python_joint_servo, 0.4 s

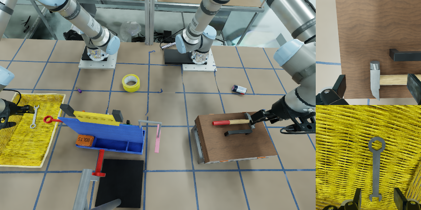R joints 56 -63 94 -109 -103 -46, 509 -633 76, -31 -6 -95, 21 -98 -1, 51. L joints -68 -109 -82 -79 90 18, 624 487 248, 0 0 -100, 7 -100 0, 87. Camera 860 13 813, -48 5 -87, 1 100 5
right.servo_j([0.972, -1.096, 1.641, -1.911, -1.795, -0.796])
right.gripper.move(0.051)
left.servo_j([-1.182, -1.898, -1.431, -1.379, 1.568, 0.314])
left.gripper.move(0.087)

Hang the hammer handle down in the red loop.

right.gripper.move(0.050)
left.servo_j([-1.183, -1.901, -1.458, -1.348, 1.568, 0.304])
left.gripper.move(0.048)
